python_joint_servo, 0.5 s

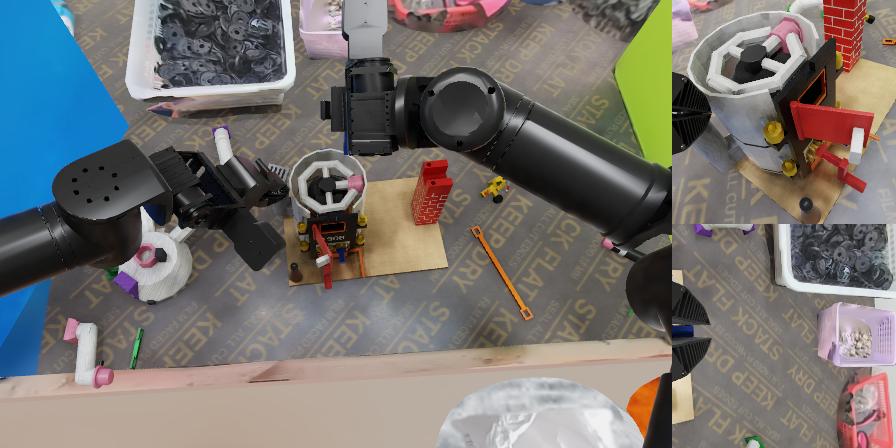R joints -103 -24 90 -82 -148 31 -68, 612 -23 268, 59 7 -80, 7 -100 -4, 10. L joints -109 51 -115 -110 -1 8 -39, 541 94 158, 44 -40 -80, -47 66 -59, 0. Camera 146 3 873, 42 0 -91, 0 -100 0
right.servo_j([-1.800, -0.422, 1.568, -1.427, -2.579, 0.533, -1.182])
right.gripper.move(0.010)
left.servo_j([-1.895, 0.887, -2.002, -1.914, -0.017, 0.139, -0.673])
left.gripper.move(0.000)

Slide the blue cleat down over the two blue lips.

right.servo_j([-1.786, -0.333, 1.596, -1.375, -2.426, 0.480, -1.093])
right.gripper.move(0.000)
